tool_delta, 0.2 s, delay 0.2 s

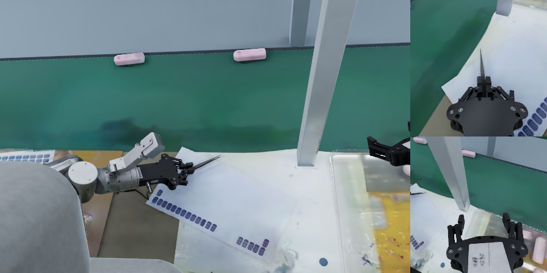R 251 575 341, -26 56 79, 95 -3 32, 70. L -146 799 421, 83 46 33, 37 0 -93, 7. Camera 830, -11 84 54, 99 13 0

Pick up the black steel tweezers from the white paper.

L492473483531497482493
